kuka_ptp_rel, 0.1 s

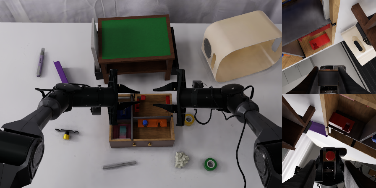R joints 3 117 -70 85 56 27, 401 -38 135, 21 88 -44, -90 0 -44, 37. L joints -14 117 -69 -87 54 -24, 408 35 119, 23 -86 -46, 90 1 44, 23. Camera -9 8 972, 45 1 -89, 2 -100 0

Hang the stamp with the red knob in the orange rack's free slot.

R: GRIP(36.4)
L: GRIP(0.0)
